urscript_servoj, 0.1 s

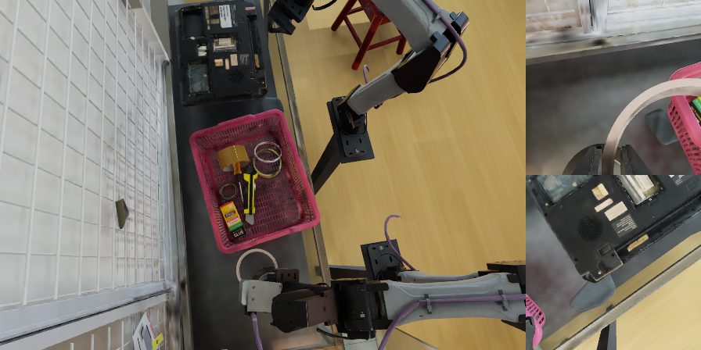R joints -50 73 89 -78 -7 -12, 193 -426 310, 39 -28 -88, -59 -81 -1, 90. L joints -4 70 55 -32 7 4, 345 184 214, 67 -17 -72, -21 -98 4, 9. Camera 324 130 928, -4 -27 -96, -99 16 0
servoj([-0.8698, 1.2770, 1.5606, -1.3673, -0.1144, -0.2050]) # right
rq_move(0) # right
servoj([-0.0784, 1.2178, 0.9670, -0.5607, 0.1192, 0.0720]) # left
rq_move(229) # left

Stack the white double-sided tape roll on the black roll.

servoj([0.1934, 1.2192, 1.0493, -0.7448, 0.3878, 0.3795]) # left
rq_move(255) # left
